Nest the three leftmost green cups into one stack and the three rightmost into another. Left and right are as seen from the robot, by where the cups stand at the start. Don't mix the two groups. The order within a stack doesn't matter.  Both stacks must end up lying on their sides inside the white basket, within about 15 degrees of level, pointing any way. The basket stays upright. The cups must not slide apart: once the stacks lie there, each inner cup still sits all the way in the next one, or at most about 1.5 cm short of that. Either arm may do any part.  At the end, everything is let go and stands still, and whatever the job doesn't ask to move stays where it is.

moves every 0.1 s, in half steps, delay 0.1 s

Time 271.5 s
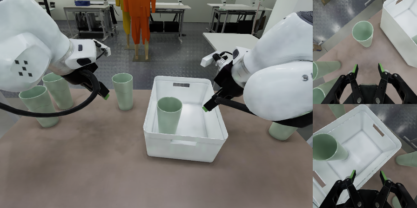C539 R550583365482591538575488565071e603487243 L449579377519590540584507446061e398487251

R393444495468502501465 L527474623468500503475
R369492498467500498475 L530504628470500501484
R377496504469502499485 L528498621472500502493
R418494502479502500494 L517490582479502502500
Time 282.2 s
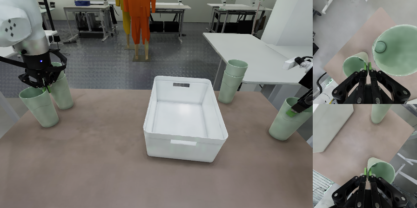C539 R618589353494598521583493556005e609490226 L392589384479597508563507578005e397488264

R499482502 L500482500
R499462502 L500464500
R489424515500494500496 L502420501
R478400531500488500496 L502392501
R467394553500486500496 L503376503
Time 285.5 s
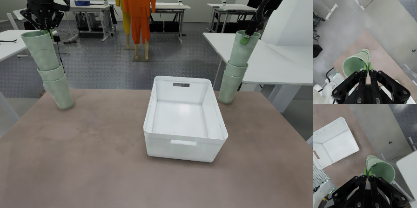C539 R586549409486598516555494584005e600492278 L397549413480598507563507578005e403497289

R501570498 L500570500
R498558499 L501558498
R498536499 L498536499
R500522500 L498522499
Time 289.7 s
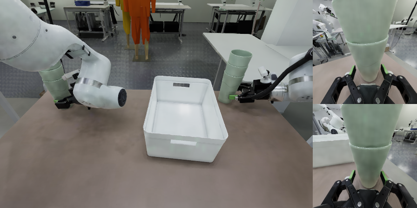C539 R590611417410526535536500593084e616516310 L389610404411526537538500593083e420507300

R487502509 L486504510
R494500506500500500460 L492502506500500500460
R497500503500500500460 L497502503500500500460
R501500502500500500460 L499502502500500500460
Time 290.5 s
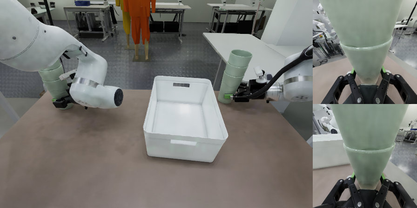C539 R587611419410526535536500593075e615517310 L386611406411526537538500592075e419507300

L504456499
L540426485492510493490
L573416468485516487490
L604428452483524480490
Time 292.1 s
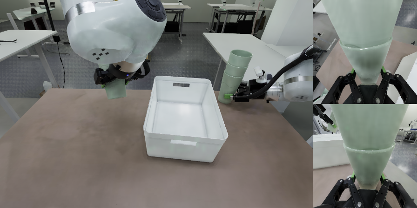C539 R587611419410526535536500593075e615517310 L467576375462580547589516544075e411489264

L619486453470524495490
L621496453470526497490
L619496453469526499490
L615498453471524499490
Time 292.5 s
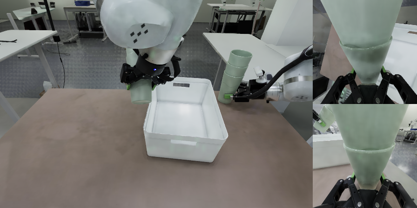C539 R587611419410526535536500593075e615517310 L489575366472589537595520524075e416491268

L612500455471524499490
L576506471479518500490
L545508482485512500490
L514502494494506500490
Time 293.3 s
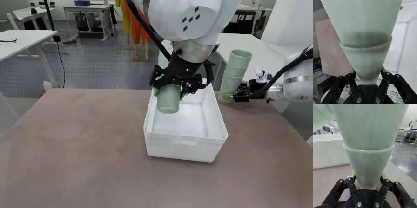C539 R587611419410526535536500593075e615517310 L509577358477594523597523504075e427496276

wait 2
L501516498494500500490
L499536496487500500490
L501578496472500502490
L503600497461500503490
L506610495458498502490
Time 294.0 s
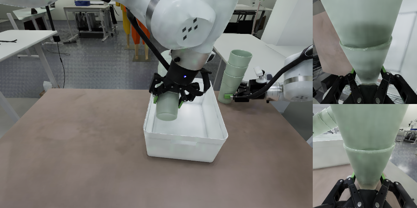C539 R587611419410526535536500593075e615517310 L508587357475596511597525500075e429499280

L506604495462498501490
L504586493475500501490
L503576497485500502490
L505560497492500500490
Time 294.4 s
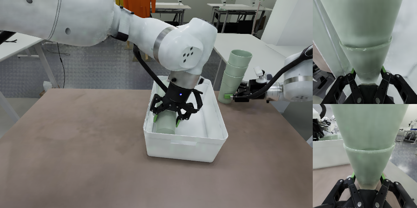C539 R587611419410526535536500593075e615517310 L508609356473596488596526495075e436510292

L502548499492500500490
L502530501
L502516499
L503504497
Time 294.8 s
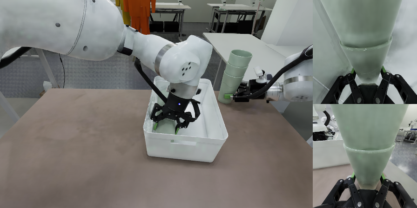C539 R587611419410526535536500593075e615517310 L508618356473595484596527494075e439514296

L503502497
L501502498498500499514
L501502498498500499506
R500480500 L501502498498500499506
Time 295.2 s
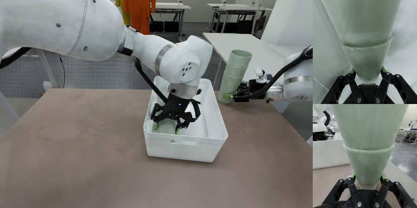C539 R587611419410526535536500593075e615516310 L509618356473595484596527494077e439514296

R501458498
R494416492499484491490 L506484500
R488390484495468482490 L513462506
R482392484494454473490 L520416510
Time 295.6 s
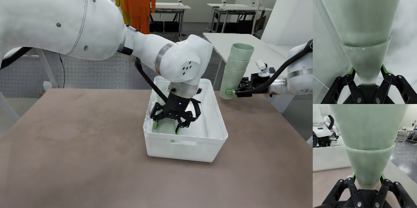C539 R586597417408532525526499597075e614513307 L510615357473595484596526494081e439514296

R482412484495448469490 L524388511
R483428480495444467490 L518370510
R486424483498444466490 L511372505
R475434478504444466490 L488382498
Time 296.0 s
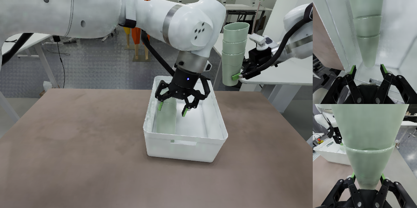C539 R581580413416553489486499599075e611514309 L513590359473595484596526494081e439513294

R464450472508444467490 L468386494
R445480467511444470490 L422426482
R440492463515444471490 L389464472
R434500461519446472490 L368498466
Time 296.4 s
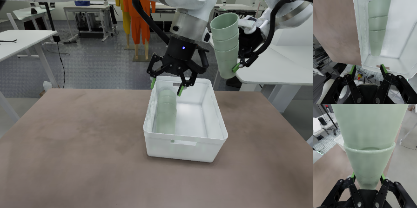C539 R570574405441572464446498584075e604518313 L499572356472595483596527493081e432505288

R435500459519446472490 L372500467
R434498457522446475490 L376496466
R433498459525446478490 L376498466
R434500461529448482490 L382498470
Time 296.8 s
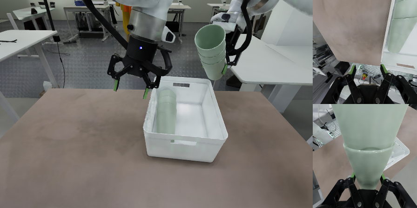C539 R557574398468585458420499560075e593516310 L476571351472595483596527493081e417493274

R434502461530446484490 L386498469
R440506465529448486490 L421500478
R443506468529450486490 L448502484
R467508479521466492490 L485504495
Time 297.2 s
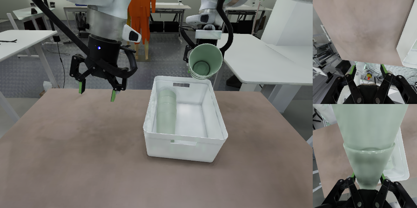C539 R542575390493595469403500524075e584507300 L456570346473595483596526494081e406488261

R486512490514480496490 L494504498
R506508502504492499490
R505502504
R498494499
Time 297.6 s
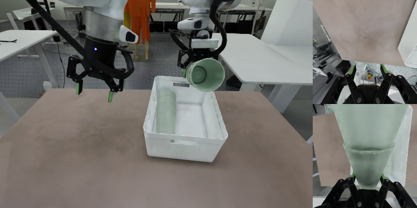C539 R539577388500597477401502511075e583503294 L454570345473595483596526493081e406487260

R502496501
R502496501
R502496501
R502496501
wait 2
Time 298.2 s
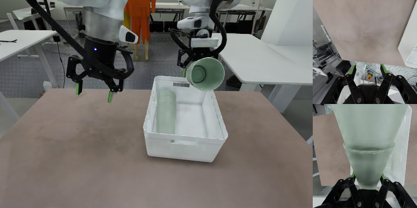C539 R539577388500597477401502511075e583503294 L454570345473595483596526493081e406487260

hold
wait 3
R499518502506500500490
R501536502513500498490
R502576507528500496490
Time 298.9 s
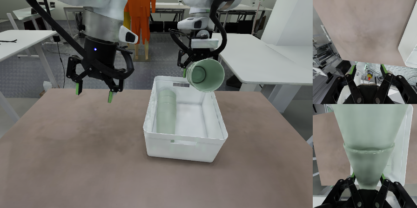C539 R539578389500598479401502511075e583502293 L454570345473595483596526493081e406487260

R502602507537500497490
R502618507541500496490
R505616506539500497490
R504596507528500498490
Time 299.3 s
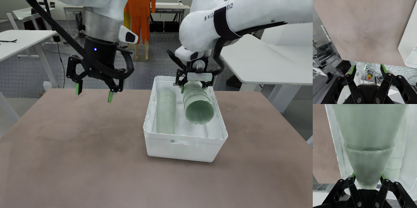C539 R539599391503600504401503511075e585497285 L454570345473595483596526493081e406487260

R505584504517500499490
R505562506509500499490
R498552506509500499490
R499534502
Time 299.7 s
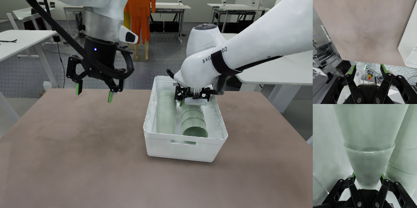C539 R540616391504599516401502511075e584498286 L454570345473595483596526493081e406487260

R501520502
R501506502
hold
R501502502502500501514
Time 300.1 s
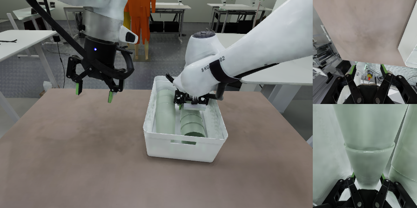C539 R540618391504598517401502512075e583499287 L454570345473595483596526493081e406487260

R501504502502500501506
R501504502502500501506
hold
R499480496
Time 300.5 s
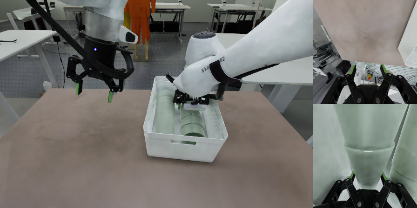C539 R540618391504598517401502512081e583498286 L454570345473595483596526493081e406487260

R498460493
R498414485
R498386480
R497370476494500500500
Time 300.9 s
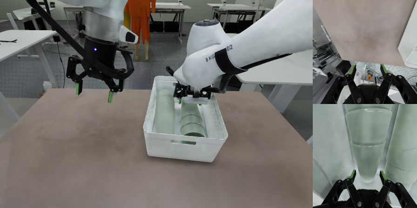C539 R539606390504598518401502511080e585495281 L454570345473595483596526493081e406487260

R496374472487500502500
R495390467474500504500
R495398463466500508500
R494428471470500508500
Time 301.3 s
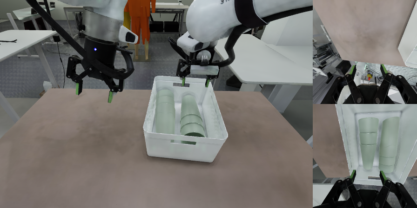C539 R538580383502600506401501512080e590492274 L454570345473595483596526493081e406487260

R495454484482500505500
R495492494491500501500
R494500500
R497504503
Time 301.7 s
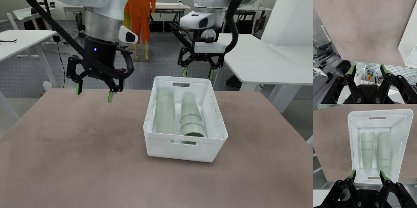C539 R538571379499600494401500512080e589492276 L454570345473595483596526493081e406487260

R498504501
R498504501
R499504502
hold
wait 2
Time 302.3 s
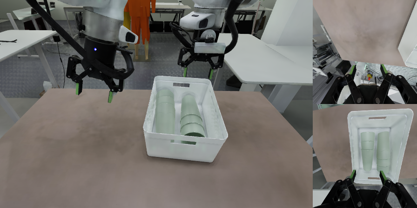C539 R538572380499600494401500512080e589492276 L454570345473595483596526493081e406487260

hold
hold
hold
hold
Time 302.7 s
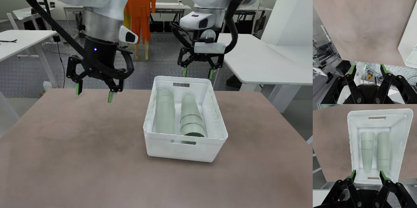C539 R538572380499600494401500512080e589492276 L454570345473595483596526493081e406487260

hold
hold
hold
hold
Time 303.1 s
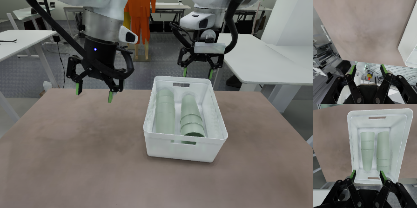C539 R538572380499600494401500512080e589492276 L454570345473595483596526493081e406487260

hold
hold
hold
hold
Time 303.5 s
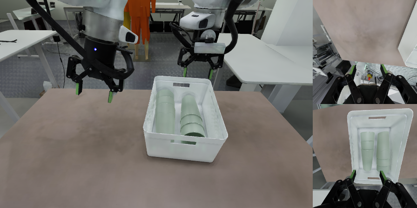C539 R538572380499600494401500512080e589492276 L454570345473595483596526493081e406487260

done
